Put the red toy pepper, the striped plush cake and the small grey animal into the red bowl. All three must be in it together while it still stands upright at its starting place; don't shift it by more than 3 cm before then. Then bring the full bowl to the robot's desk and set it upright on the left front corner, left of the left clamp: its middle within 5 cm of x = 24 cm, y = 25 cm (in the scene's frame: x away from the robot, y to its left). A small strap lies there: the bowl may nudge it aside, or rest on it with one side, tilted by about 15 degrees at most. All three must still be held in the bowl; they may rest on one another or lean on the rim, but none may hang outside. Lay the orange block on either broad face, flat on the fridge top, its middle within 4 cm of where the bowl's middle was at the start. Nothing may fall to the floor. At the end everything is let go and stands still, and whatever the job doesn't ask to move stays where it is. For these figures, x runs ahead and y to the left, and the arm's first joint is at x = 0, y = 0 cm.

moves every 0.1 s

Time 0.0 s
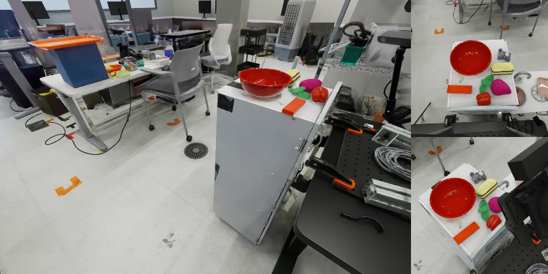C539 R593504343446569547567502574074

R493504511501498501500
R486507523503497502500
R481516532502496502500
R479527539501496500500
R480534537499496498500
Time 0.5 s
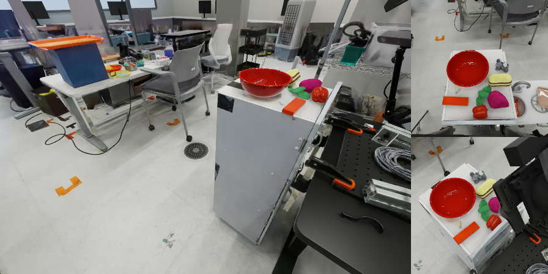C539 R589506352443565549566502575074

R481537535498495497500
R481536535498495498500
R482536536498495499500
R482538537498495499495
R482539536498495498495
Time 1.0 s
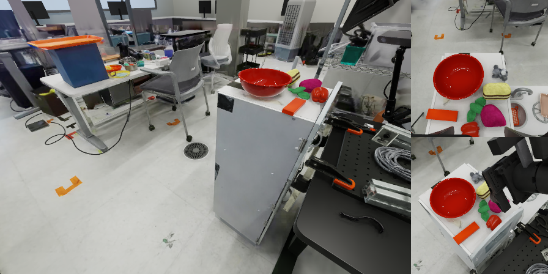C539 R583516365441566547564502577069

R482539535498495498500
R482538535498495498500
R482534536499495499500
R482529537500496500500
R482528538501496500500
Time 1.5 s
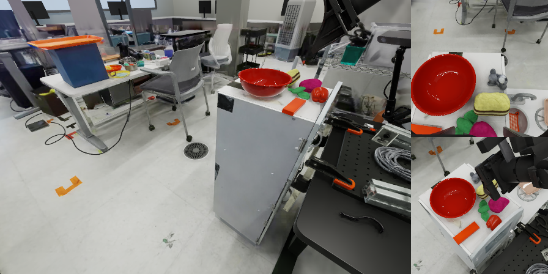C539 R577529378441569543561502579068

R483528538500496500500
R484529535500496500500
R489524524499497500500
R491521520499497500496
R491517519499497500500
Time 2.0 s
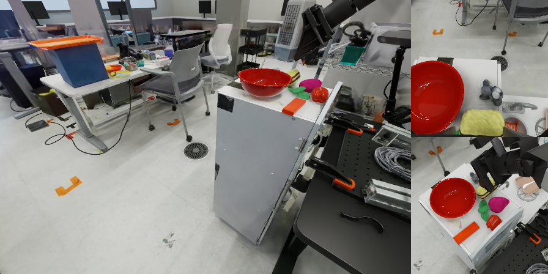C539 R572536389440568542559502581064

R491515521
R493517519
R496520515498498499500
R497520511
R497518509
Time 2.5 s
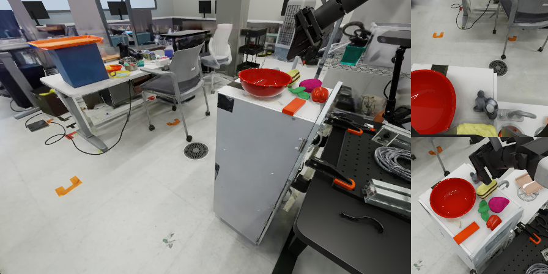C539 R569537395438566542557501582063

R497516510499499499500
R497515510
R497516511
R497516510
R499516507
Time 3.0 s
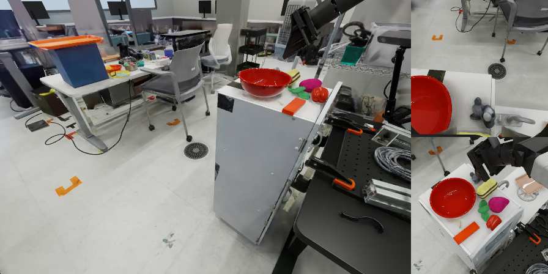C539 R567537398437565543557500582063

R502518503497499498500
R503518502497499498500
R503518502497499498500
R502518502497499498500
R502517501497499498500
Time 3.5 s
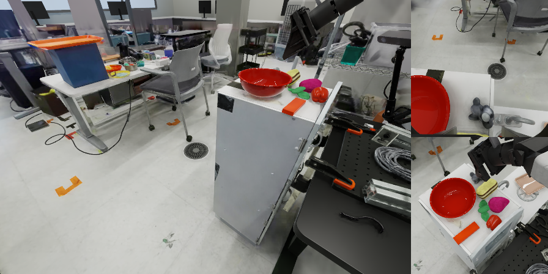C539 R567538399437565543557501582063

R501515500497499498500
R501510499
R501504498
R501501498
R501501498
R501501498
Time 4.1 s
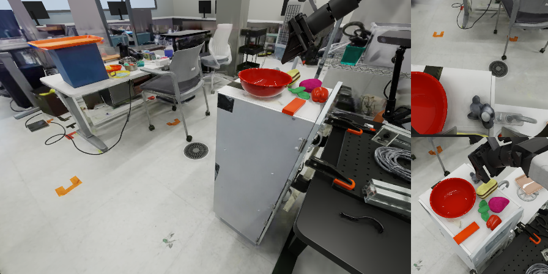C539 R567541399437566541556501583063

hold
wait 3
R496507504
R492515509501500501500
R488524512
R485530515501499501500
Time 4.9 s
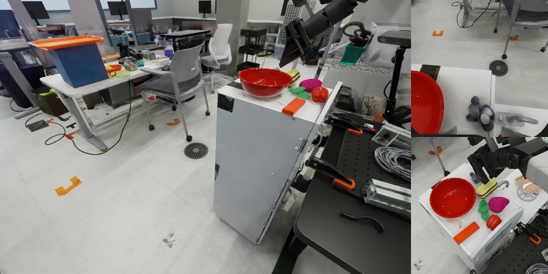C539 R566545400438567541556502583063

R484529514
R483525513
R482515511502499502500
R482507512503499503500
R483500513504500503500
